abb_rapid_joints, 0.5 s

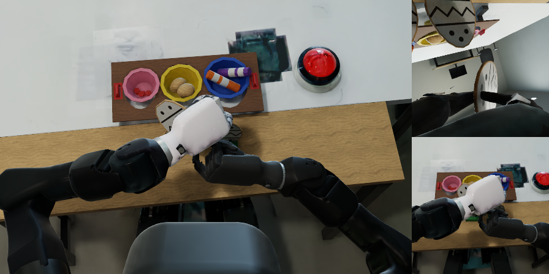R joints -35 -30 39 -5 -115 -7 -44, 420 15 188, 72 65 -24, -58 76 30, 3, tips -29 110 167, -34 136 179, -33 98 111, -53 109 113, -68 107 107. L joints -67 32 -48 -26 61 -4 -46, 436 4 253, 58 25 -78, 45 -89 5, 48, tips -27 122 120, -20 198 118, -5 129 78, 15 132 75, 29 136 74. Camera 20 3 1215, 37 0 -93, 0 -100 0
T_ROB_R: MoveAbsJ [-35.5,-29.6,39.3,-5.4,-115.2,-6.5,-43.5], vmax, fine, tool0;
T_ROB_R: g_MoveTo 3.2;
T_ROB_R: Set_thumb [-29.4,110.4,167.0];
T_ROB_R: Set_index [-34.0,136.0,178.9];
T_ROB_R: Set_middle [-32.9,97.9,111.4];
T_ROB_R: Set_ring [-52.6,109.3,112.9];
T_ROB_R: Set_little [-67.7,107.3,106.9];
T_ROB_L: MoveAbsJ [-66.7,32.2,-48.4,-25.9,60.9,-4.3,-46.0], vmax, fine, tool0;
T_ROB_L: g_MoveTo 48.0;
T_ROB_L: Set_thumb [-26.7,122.4,119.7];
T_ROB_L: Set_index [-20.3,197.8,117.6];
T_ROB_L: Set_middle [-4.9,128.5,77.8];
T_ROB_L: Set_ring [14.7,131.9,74.8];
T_ROB_L: Set_little [28.8,135.5,73.7];

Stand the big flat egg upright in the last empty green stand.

T_ROB_R: g_MoveTo 0.0;
T_ROB_R: Set_thumb [-29.5,110.2,167.1];
T_ROB_R: Set_index [-34.0,136.1,179.0];
T_ROB_L: MoveAbsJ [-62.7,35.4,-48.9,-25.6,62.7,-5.8,-41.7], vmax, fine, tool0;
T_ROB_L: g_MoveTo 39.2;
T_ROB_L: Set_thumb [-26.6,122.7,119.6];
T_ROB_L: Set_index [-20.1,195.9,118.1];
